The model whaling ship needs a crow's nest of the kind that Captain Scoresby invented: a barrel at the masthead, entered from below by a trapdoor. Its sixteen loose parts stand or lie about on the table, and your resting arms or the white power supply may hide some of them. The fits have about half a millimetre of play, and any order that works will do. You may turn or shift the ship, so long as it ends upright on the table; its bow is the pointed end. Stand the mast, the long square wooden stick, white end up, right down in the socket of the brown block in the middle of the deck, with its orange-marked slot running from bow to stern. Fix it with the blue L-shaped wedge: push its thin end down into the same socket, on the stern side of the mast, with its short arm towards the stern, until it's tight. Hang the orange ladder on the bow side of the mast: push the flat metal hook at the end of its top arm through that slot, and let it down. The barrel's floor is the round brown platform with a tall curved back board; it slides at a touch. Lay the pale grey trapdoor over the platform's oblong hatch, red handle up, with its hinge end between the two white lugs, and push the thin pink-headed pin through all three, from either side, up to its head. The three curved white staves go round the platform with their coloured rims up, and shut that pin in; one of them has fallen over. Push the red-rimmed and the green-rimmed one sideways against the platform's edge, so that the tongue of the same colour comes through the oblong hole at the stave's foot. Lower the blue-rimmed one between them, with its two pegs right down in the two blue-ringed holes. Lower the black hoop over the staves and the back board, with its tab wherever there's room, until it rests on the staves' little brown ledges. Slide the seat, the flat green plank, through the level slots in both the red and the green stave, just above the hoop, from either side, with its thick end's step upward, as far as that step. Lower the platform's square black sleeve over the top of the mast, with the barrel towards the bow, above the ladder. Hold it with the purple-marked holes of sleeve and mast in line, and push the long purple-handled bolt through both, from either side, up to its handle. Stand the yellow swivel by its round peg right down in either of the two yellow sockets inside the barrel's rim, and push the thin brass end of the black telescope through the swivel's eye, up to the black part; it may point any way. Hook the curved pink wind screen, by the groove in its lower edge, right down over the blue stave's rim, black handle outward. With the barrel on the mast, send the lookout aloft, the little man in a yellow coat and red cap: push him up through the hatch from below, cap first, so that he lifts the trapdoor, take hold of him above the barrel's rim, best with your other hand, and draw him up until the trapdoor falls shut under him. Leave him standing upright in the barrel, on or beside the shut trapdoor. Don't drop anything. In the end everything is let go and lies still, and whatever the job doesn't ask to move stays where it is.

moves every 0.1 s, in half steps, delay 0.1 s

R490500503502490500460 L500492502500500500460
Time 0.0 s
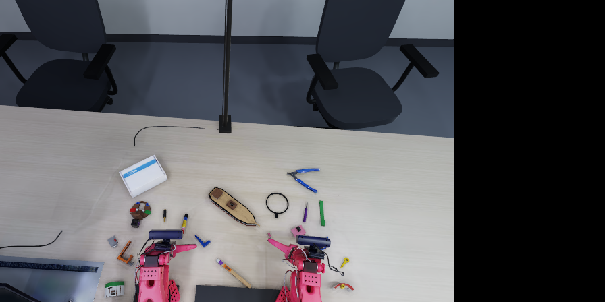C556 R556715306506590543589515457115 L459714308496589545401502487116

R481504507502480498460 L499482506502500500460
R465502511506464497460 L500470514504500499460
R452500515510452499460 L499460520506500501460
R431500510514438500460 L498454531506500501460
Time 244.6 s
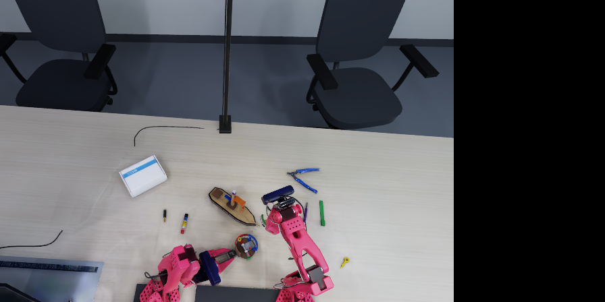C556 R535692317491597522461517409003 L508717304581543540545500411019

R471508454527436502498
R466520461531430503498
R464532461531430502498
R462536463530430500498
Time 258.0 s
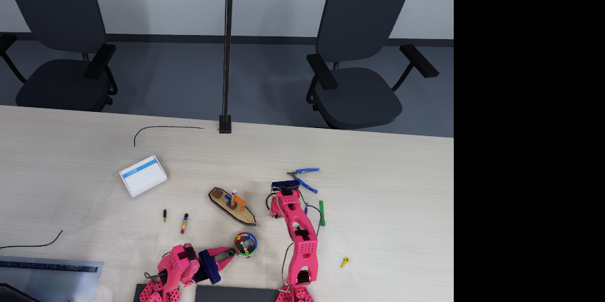C556 R545720335502600499599498484021 L507717305580543542547500412019

R490500503
R492500501
R492498501
R492498501
R492500501
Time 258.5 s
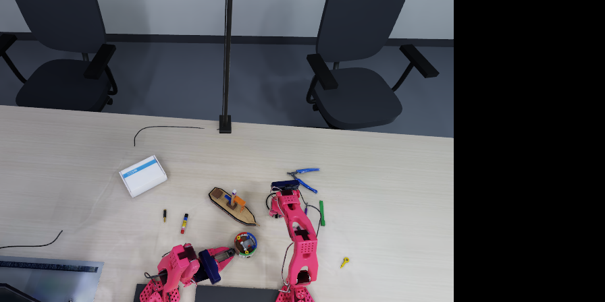C556 R545720335502600499599498484021 L507717305580543542547500412019

R496500503
hold
hold
R498500500498500500479
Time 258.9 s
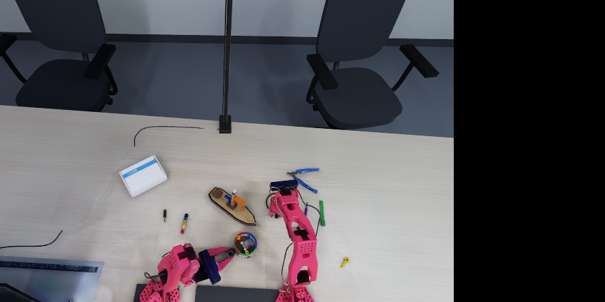C556 R544720335502600499599498484021 L507717305580543542547500412019

R498500500498500500479
R500498502500500500490
R500498500500500500494
R500498500500500500494
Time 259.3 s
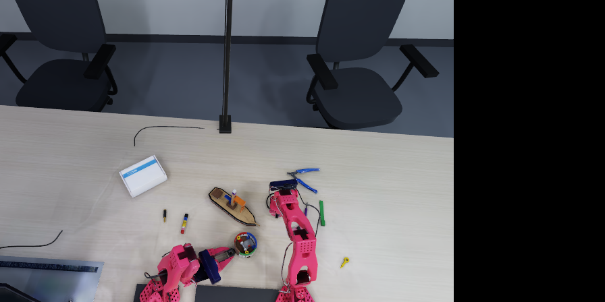C556 R544720335502600500599498484007 L507717305580543542547500412019

R500500498500500500494
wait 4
R500488502
R501478504504500499494
R498466498504496501494
R495456493504492501494
R488452475506484501494
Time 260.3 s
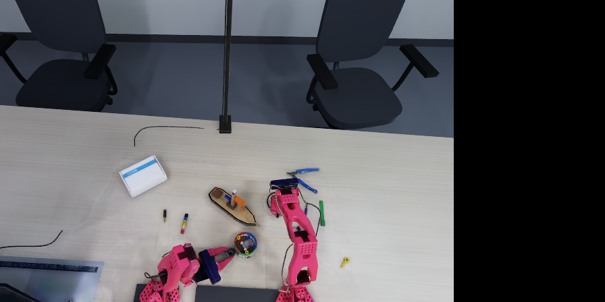C556 R544714334502600500599498485007 L507717305580543542547500412019

R482448462510478502494
R480452448512472502494
R481458440514466502494
R478470436521458503494
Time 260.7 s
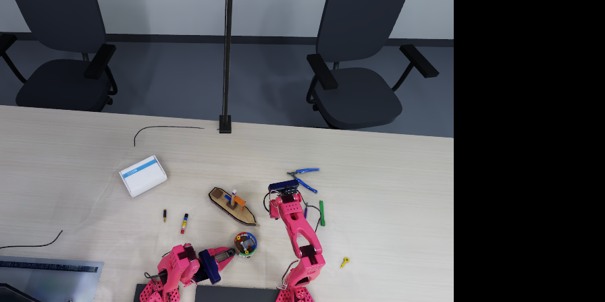C556 R539702323498599513600501508007 L507717305580543542547500412019

R474480435525452504494
R473494439529446504494
R469502444533440505494
R470512450535438505494
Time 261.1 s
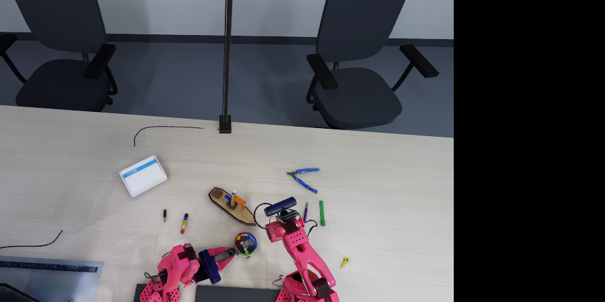C556 R533700311486595529590500543007 L507717305580543542547500412019

R469520456535436507494
R473522466531446505494
R478522473527456506494
R483516484519470505494
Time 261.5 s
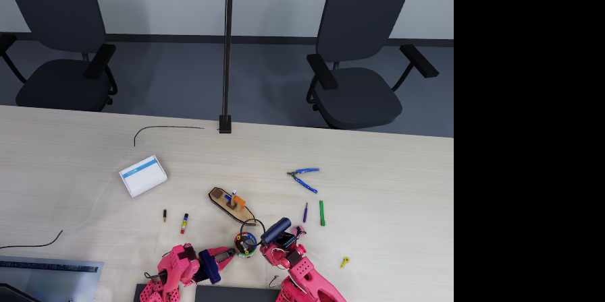C556 R528704303467585541567490574007 L507717305580543542547500412019

R489510492512480502494
R493504497508488501494
R498500500504496501494
hold
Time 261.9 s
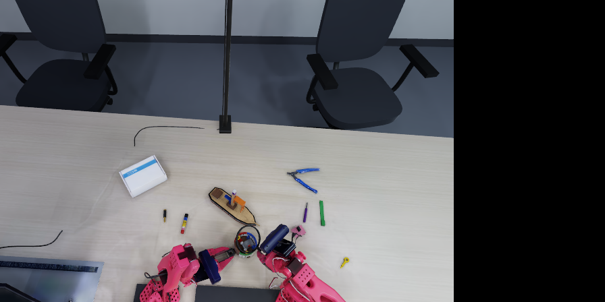C556 R526705302463583542561488578007 L507717305580543542547500412019

hold
hold
hold
R500500500495498495494
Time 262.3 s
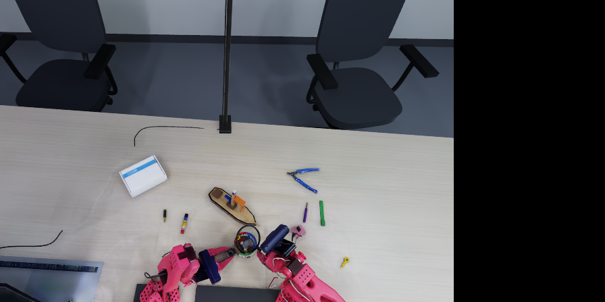C556 R526705302463583542560487579007 L507717305580543542547500412019

R502500498488498488494
R500496500479498479494
R500494500469498470494
R500494500462498465494
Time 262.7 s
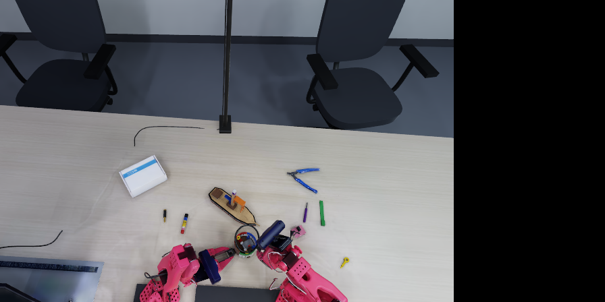C556 R527705302478594525558492581007 L507717305580543542547500412019

R496492503462498465494
R496492503465500467494
R498492502467500469494
R498494502474500474494
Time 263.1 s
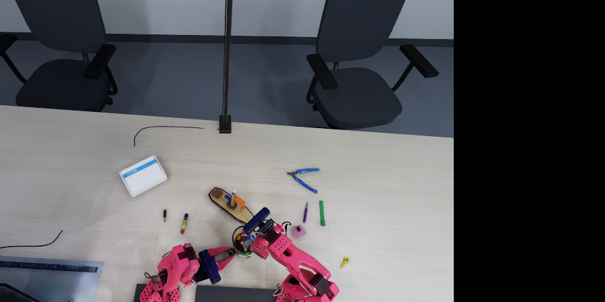C556 R526705302501600501556499583007 L507717305580543542547500412019

R496496503479498479494
R498502500488498488494
R500508500495500497494
R500506500
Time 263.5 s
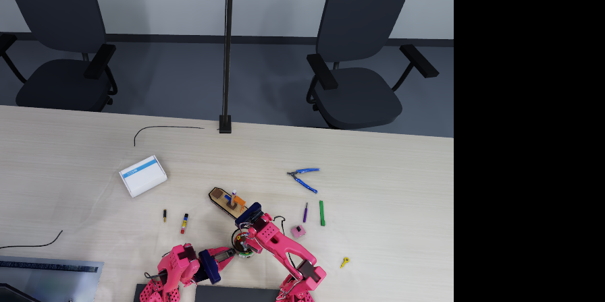C556 R526705302510599491556501583007 L507717305580543542547500412019

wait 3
R500506500
R502510498498502498494
R502514498
R502514498498502498494
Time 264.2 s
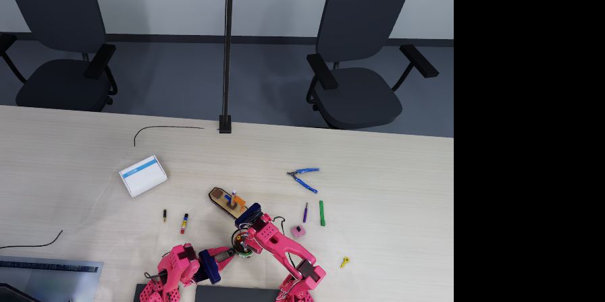C556 R526707302511599491556502583007 L507717305580543542547500412019

R502510498
R502506500500504500494
R504504501502506502494
R508502501505504503494
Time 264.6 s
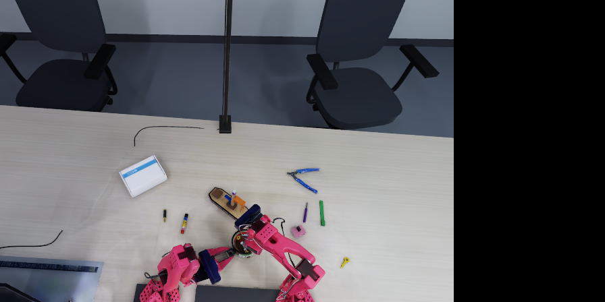C556 R527709301512599490556502583007 L507717305580543542547500412019

R510502499
R506504499505502505494
R506506499507502507494
R506508501507502507494
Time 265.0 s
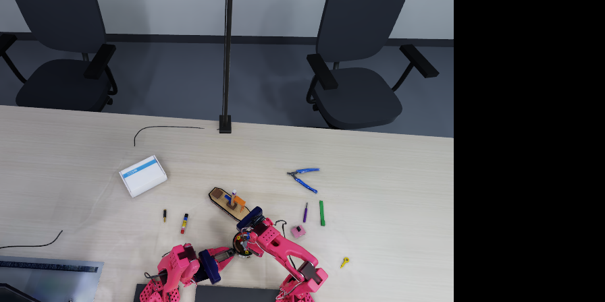C556 R527710301508599494556501583007 L507717305580543542547500412019

R506510501507500507494
R506510499507500507494
R504510501507500507494
R504512501507500505494
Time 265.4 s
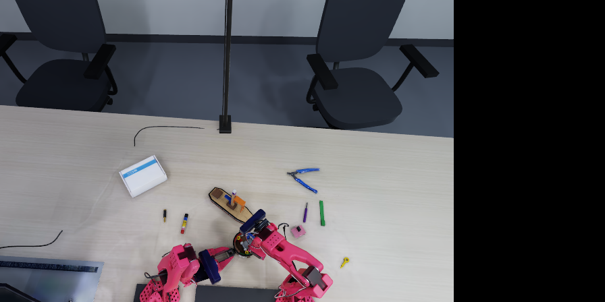C556 R528712301502600499555499583007 L507717305580543542547500412019

R502514502505500505494
R502508502
R504508499
R504512499500500500494
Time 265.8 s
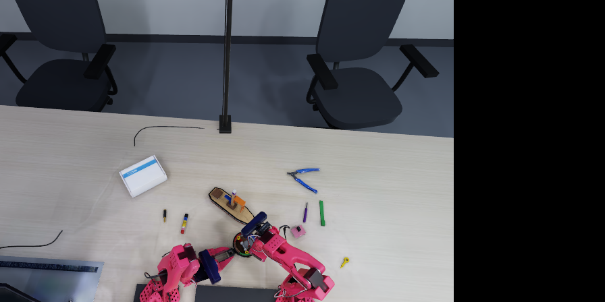C556 R528714301500600502555498584007 L507717305580543542547500412019

R502514498498498498494
R502510498
R502510500
R504512499498502498494
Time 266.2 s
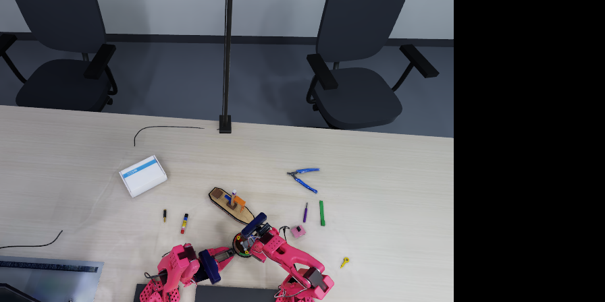C556 R527716301499600503554498584007 L507717305580543542547500412019

R504508499
R504506497
R505506495497502496494
R507504495
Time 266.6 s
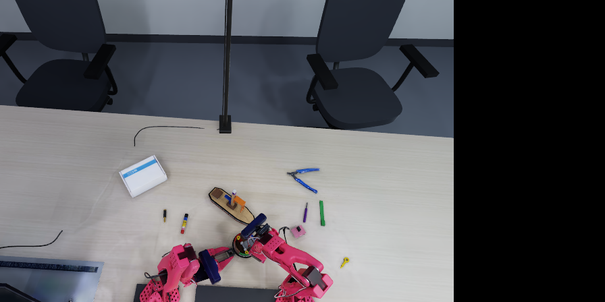C556 R527717301499600503554498584007 L507717305580543542547500412019

R506504497
R506504497
R505504495
R505504495
R506504497
R506502497
R503502495
R504502497
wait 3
R500502498500500500514
R500502498500500500508
R500500500500500500505
R491492509505500505500
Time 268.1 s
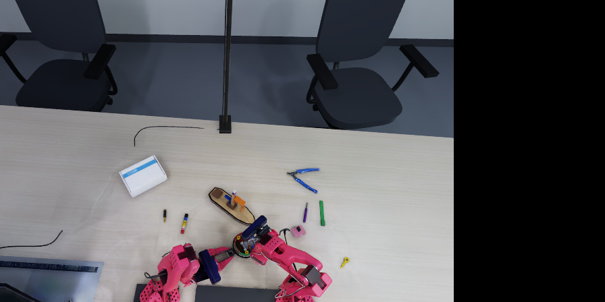C556 R529718299503600499554500584015 L507717305580543542547500412019

R493494507
R495496505
R497498505
R498498502
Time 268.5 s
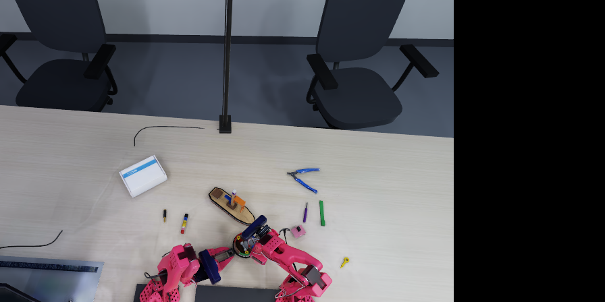C556 R529718300502600499554499584015 L507717305580543542547500412019

R499494504
R499494506
R497486509
R497478509502500502500
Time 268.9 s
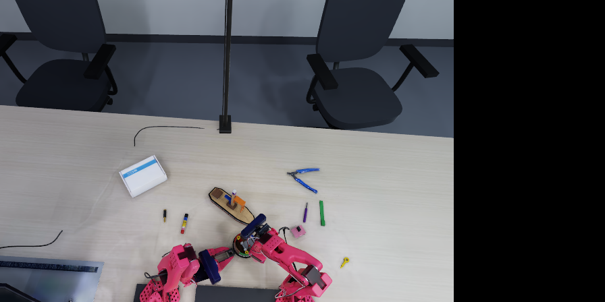C556 R528716301501600501555499584015 L507717305580543542547500412019

R503472510505504503500
R512468510505508503500
R538478525514530510500
R562488539522550515500
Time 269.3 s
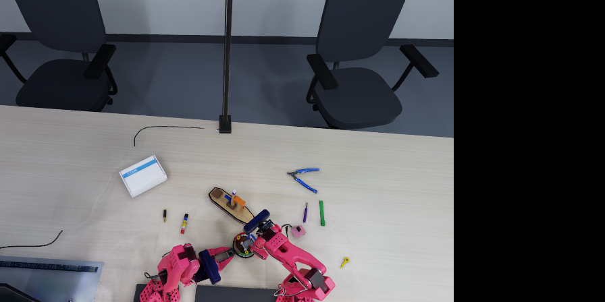C556 R531710305497600507564497577015 L507717305580543542547500412019

R584496534528562512500
R594496533534568509500
R595498528535568505500
R595500526534564499500
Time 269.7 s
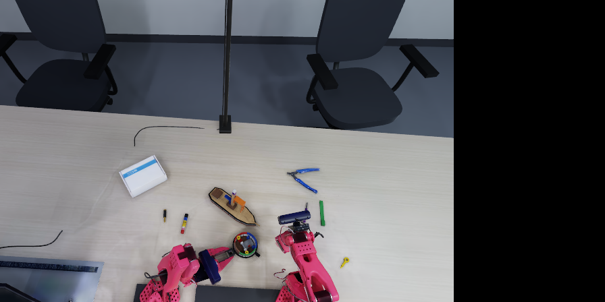C556 R550709312499595532593489535015 L507717305580543542547500412019

R590498531525554494500
R585494538521546495500
R582500550517536493500
R582504559515528492500
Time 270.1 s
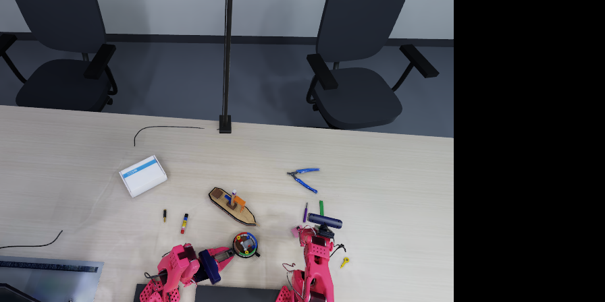C556 R568708321516587547598482498015 L507717305580543542547500412019

R574512550511524494500
R566516539509520495500
R548514523505512495500
R533510515505508495500
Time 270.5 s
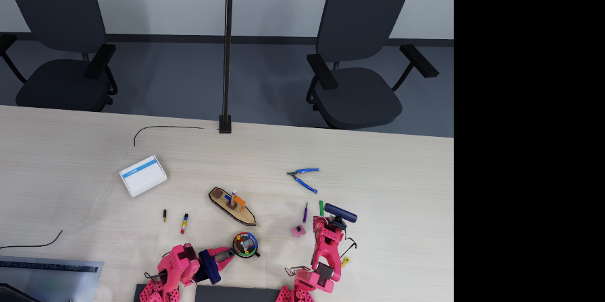C556 R581712330526583549597480483015 L507717305580543542547500412019

R519506507504504497500
R508500501
hold
hold
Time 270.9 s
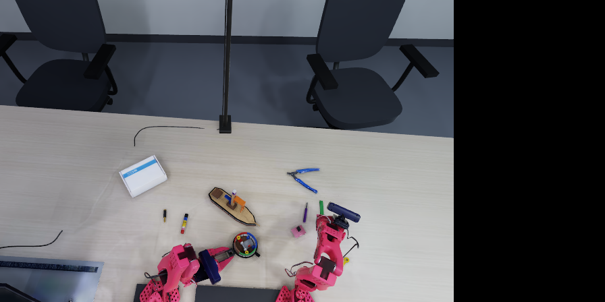C556 R583712331528583549596479481015 L507717305580543542547500412019

hold
hold
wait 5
R500502498493500505510
R500504498485500508510
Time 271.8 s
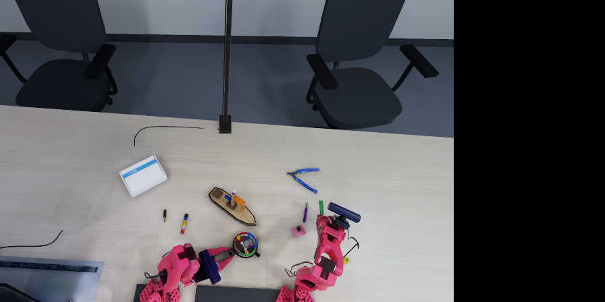C556 R583712331528582549596479481018 L507717305580543542547500412019

R499508496470500517507
R501508494459500522500
R504504497461500522500
R504502497463502520500
